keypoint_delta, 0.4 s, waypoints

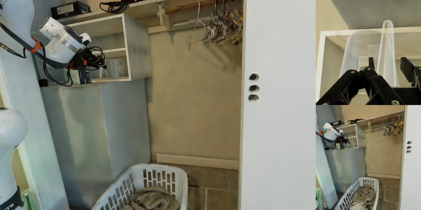R -337 -35 981, 36 54 76, -91 0 42, 42. Camera 60, -2 22 98, 100 7 0

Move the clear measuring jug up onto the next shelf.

R504499499462499518538499482
